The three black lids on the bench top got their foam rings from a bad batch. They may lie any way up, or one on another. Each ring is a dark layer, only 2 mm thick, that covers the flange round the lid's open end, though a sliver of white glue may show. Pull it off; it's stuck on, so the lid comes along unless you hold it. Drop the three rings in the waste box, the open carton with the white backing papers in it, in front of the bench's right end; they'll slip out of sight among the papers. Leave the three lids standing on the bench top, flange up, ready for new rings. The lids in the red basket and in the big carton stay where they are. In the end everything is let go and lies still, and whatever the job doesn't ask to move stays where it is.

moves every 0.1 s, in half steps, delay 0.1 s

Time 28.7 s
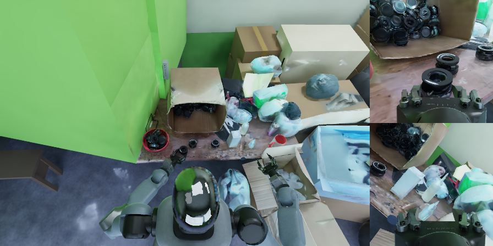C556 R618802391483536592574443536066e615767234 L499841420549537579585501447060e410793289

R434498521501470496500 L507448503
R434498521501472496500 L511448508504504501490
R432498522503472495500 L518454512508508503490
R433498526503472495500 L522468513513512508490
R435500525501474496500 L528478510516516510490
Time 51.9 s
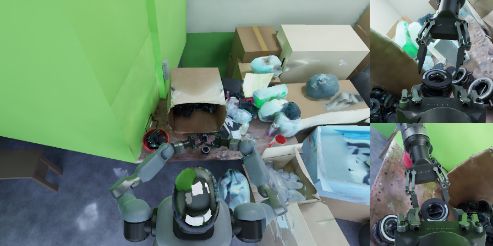C556 R534814429418537543508433574066e612783308 L535819434584525548518570431060e418784326

R500500500500500500492
R500500500500500500492
R500500500500500500492
R500500500500500500492
R500500500500500500492
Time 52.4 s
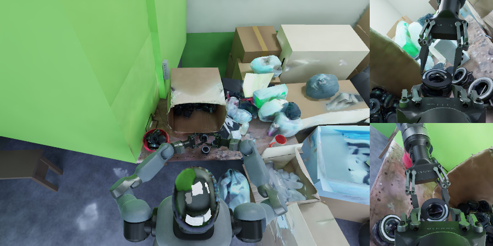C556 R534814429418537543508433574057e612783308 L535819434584525548518570431060e418784326

R500500500500500500495
R500500500500500500495
R500498498500500500506
R501494494
R501494496
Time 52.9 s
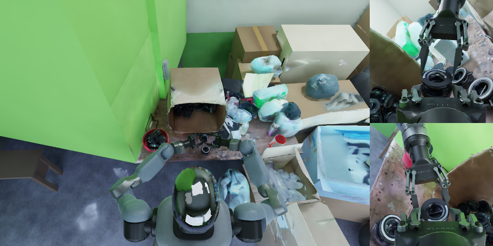C556 R534814429418538543508433574057e612783308 L535819434584525548518570431060e418784326

hold
hold
hold
R510480482
R521462463
R543462460
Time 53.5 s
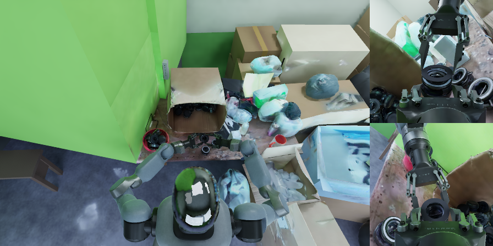C556 R536810425418538543509433574057e615781304 L535819434584525548518570431060e418785326

R552470464
R560480469500504500500 L492510499487490494490
R562484469500508500500 L484522500476480485490
R562492469498518502500 L483530494471478482490
R565494471499524504500 L481530497471478484490
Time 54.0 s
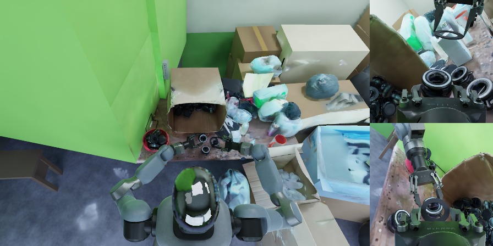C556 R552805418421537549514433573057e624776292 L533823434581526553531558425060e418787322

R560498465499524504500 L482524499473476484490
R562498467496524503500 L482522499473476482490
R562498467496524503500 L485526496471478482490
R562498469498524502500 L482526499473476484490
R562500467499524504500 L482524499473476484490
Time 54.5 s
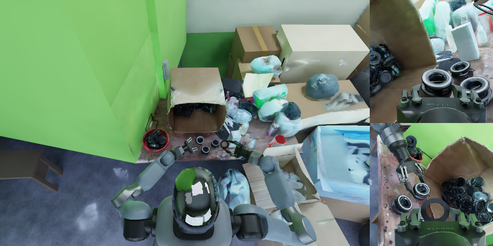C556 R568804410433536565532436569057e629769273 L527830434572529563554533423060e421792314

R564500467499524504500 L481526497471478482490
R564500467496526503500 L482522499471478482490
R564500469496526503500 L482524501473476484490
R562498469499524504500 L486528498478480487490
R564500469499524504500 L488532498482484488490
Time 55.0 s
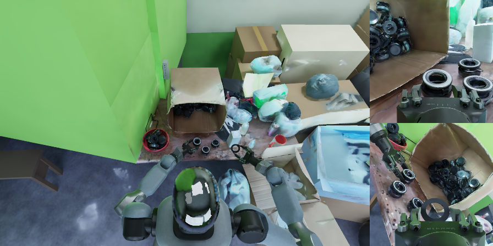C556 R585804403448535577549438561057e629764256 L524837433564535568571506430060e425797308

R565500471499526504500 L490530499491492493490
R567500472499526504500 L494532499
R567502472499526504500 L496520501498498500521
R569502474498526502500 L500512498498500500521
R567504474496526503500 L500508498498500500517
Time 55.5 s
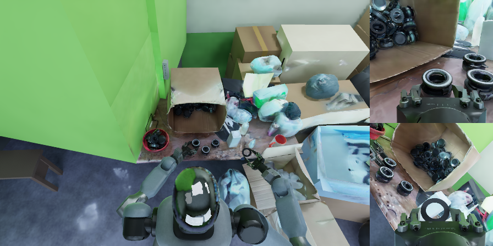C556 R602805396465536587563441550057e623764242 L522842434562536569574501433074e427798305

R569504476497528505500 L498506498500500500505
R570506478499530504500 L486482484
R570508480499530504500 L473460469
R568508480499530504500 L469442466
R570506482499530504500 L473434469
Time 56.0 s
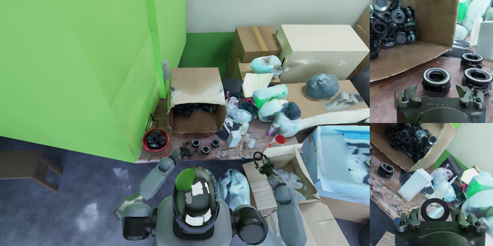C556 R620806391488537592576444533057e616765234 L518836429562537569574501433079e422797302

R568510482499528504500 L475432469
R570510484499528504500 L475434469
R572512484497530505500 L475432469
R575512485499532504500 L475434469
R571508488501530504500 L485458482
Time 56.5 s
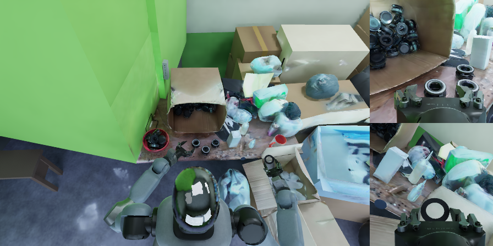C556 R638809387510539591584448513057e610768231 L511821421562537569574501433079e414795296

R571510486499530504500 L497482494
R575508485499530504500
R573508486499530504500
R575512485499530504500
R569510486499528504500
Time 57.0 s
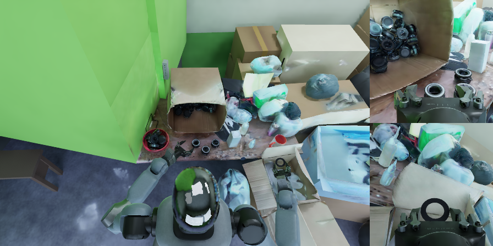C556 R656812383532542585587451492057e606773232 L511819421563536569574501433079e412794295

R543506492500518502500
R528502496500508500500
R527504494
R523502495500500500514 Le489492508
R512500498502500500510 Le487490508
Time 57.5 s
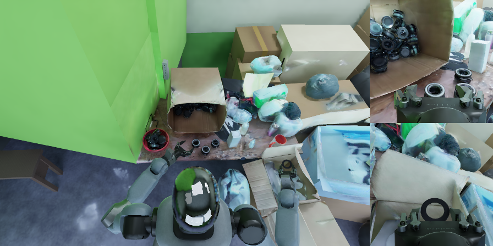C556 R664813382538543582586452485060e605776234 L510819421562537569574500433079e412794295

R506502499500500500507
R506502499
R498490500
R490478501
R486474504
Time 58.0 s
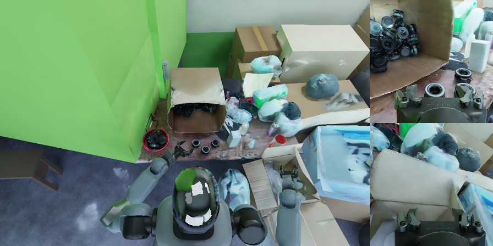C556 R664812381538543582586452485067e606775234 L511819421562536569574501433079e410793295

R488478504
R492484501 Le489492508
R492484501 Le487490508
R492486501e509488495
R492484503e512488496
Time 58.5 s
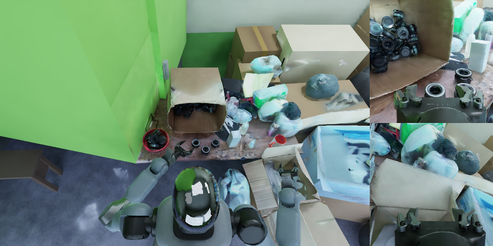C556 R662808382538543582586452485067e606775234 L511819421562536569574501433079e409792296

R494488501
R496492501
hold
hold
hold
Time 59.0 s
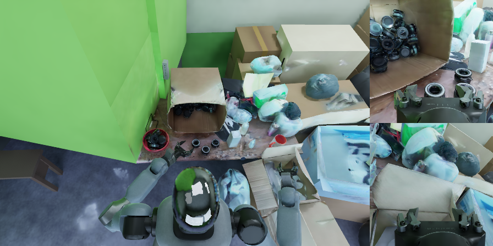C556 R661806382538543582586452486067e607773233 L511819421562537569574501433079e409792296

hold
hold
hold
hold
hold
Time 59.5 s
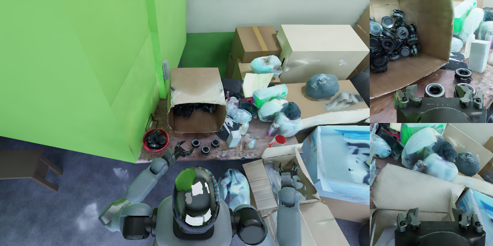C556 R661806382538543582586452485067e607773233 L511819421562536569574501433079e409791297

hold
hold
hold
hold
hold
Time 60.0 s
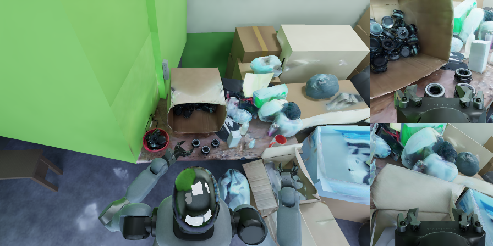C556 R661806382538543582586452485067e607773233 L511819421562536569574501433079e409791297

done
